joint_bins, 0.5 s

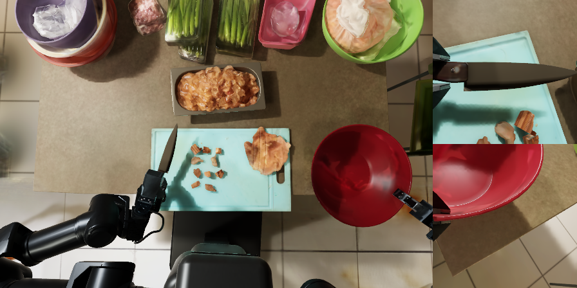R joints 84 -58 -80 -100 -107 63 4, 230 -579 121, 47 21 -86, -36 -84 -40, 5. L joints 30 75 -6 -157 103 38 72, 224 220 72, 48 0 -88, -25 -96 -14, 27. Camera 294 16 930, 8 1 -100, 6 -100 -1

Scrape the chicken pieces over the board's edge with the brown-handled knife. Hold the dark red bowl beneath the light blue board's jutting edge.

143 163 121 89 205 127 212 0 74 110 90 132 109 179 131 0
